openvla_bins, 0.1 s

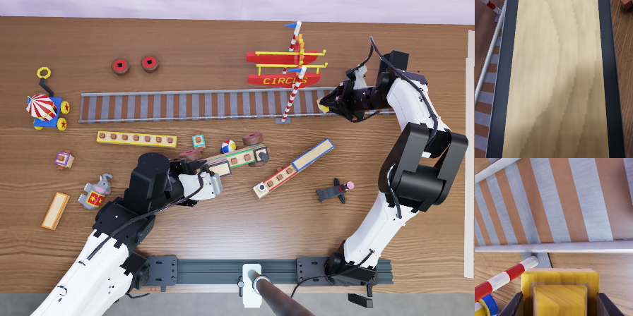R 247 -148 915, -63 -2 78, 70 43 57, 30. L -78 26 767, 58 -34 74, 23 94 25, 31. Camera 912, 2 -28 -96

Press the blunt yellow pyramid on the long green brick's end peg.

123 136 124 118 121 136 0 128 128 128 128 128 128 0
